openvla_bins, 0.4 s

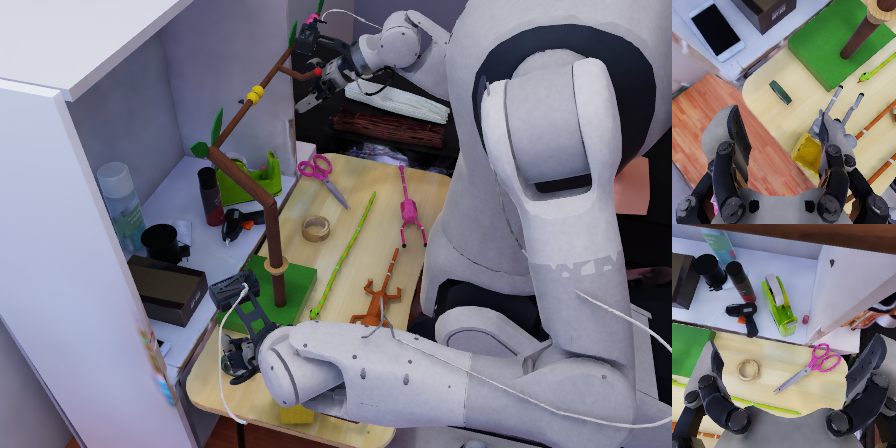R -74 -275 1278, -82 32 48, 14 -69 71, 126. L -139 186 967, -43 4 90, 83 -37 41, 72. Camera 957, 0 -73 -69

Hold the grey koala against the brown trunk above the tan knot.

128 128 128 128 128 128 255 149 156 123 121 162 155 145
